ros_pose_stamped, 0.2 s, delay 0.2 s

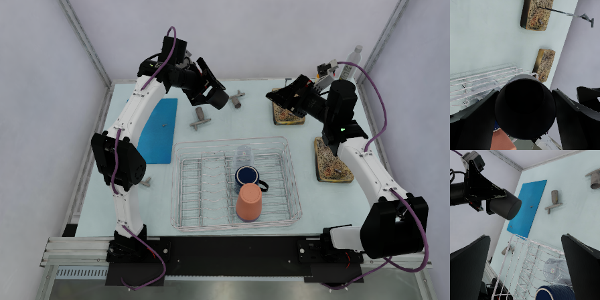R 385 -138 307, 75 65 -14, 34 -56 -76, 86. L 449 58 263, 45 -57 -68, 21 -68 71, 63. Camera -177 1 952, 51 3 -86, 1 -100 -3
right_pose: {position: {x: 0.3845, y: -0.1383, z: 0.3074}, orientation: {x: -0.751, y: 0.061, z: -0.462, w: 0.467}}
right_gripper: {position: 0.0857}
left_pose: {position: {x: 0.4485, y: 0.0585, z: 0.2625}, orientation: {x: 0.898, y: 0.190, z: 0.177, w: 0.356}}
left_gripper: {position: 0.0635}

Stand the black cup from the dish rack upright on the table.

right_pose: {position: {x: 0.3674, y: -0.2500, z: 0.2354}, orientation: {x: -0.889, y: 0.221, z: -0.319, w: 0.241}}
right_gripper: {position: 0.0692}
left_pose: {position: {x: 0.4598, y: 0.0646, z: 0.1562}, orientation: {x: 0.948, y: 0.072, z: 0.295, w: 0.097}}
left_gripper: {position: 0.0532}
